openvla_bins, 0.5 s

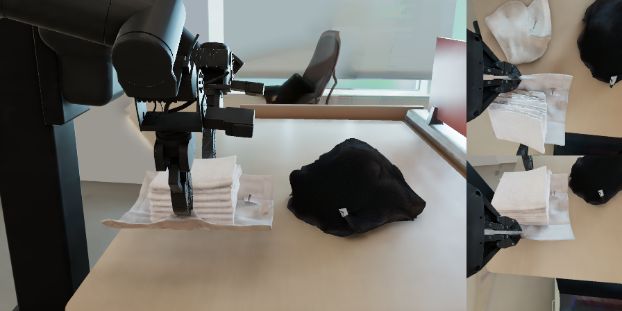R -86 96 815, 4 80 61, -9 61 -79, 9. L -56 19 1076, -2 100 -4, -8 -4 -100, 9. Camera 478, 0 -96 -29

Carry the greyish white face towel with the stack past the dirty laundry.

130 172 103 128 128 128 0 130 173 103 128 128 128 0
